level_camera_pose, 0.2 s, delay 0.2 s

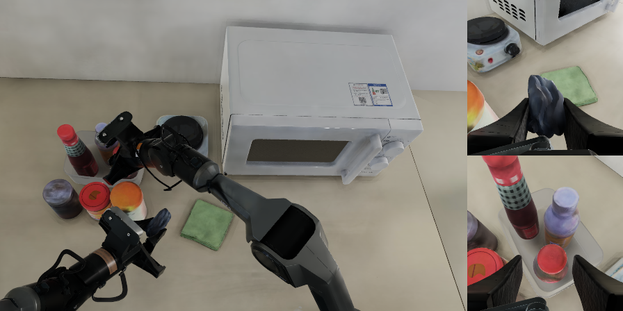R -182 737 398, -56 74 37, 56 2 83, 51. L -92 758 233, 54 53 65, 77 0 -64, 29. Camera 881, 9 87 48, 100 -10 0
R455684350444574537556502583051 L477690308554553565577500436029

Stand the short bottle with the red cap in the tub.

R461666346442571541558501581051 L488693312559551563573500432000
